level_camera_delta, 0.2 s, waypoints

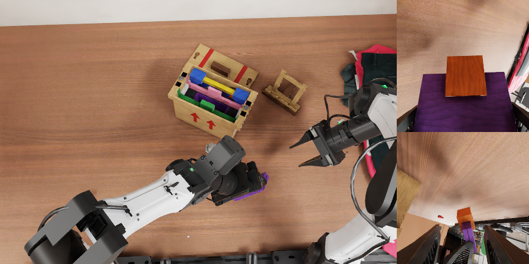R 249 796 242, -67 73 -16, 46 23 -86, 45. L 122 813 164, 66 75 3, 73 -65 20, 84. Camera 896, 0 93 36, 100 0 0

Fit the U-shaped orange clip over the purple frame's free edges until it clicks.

R496499496500498500499 L488473510527509487459
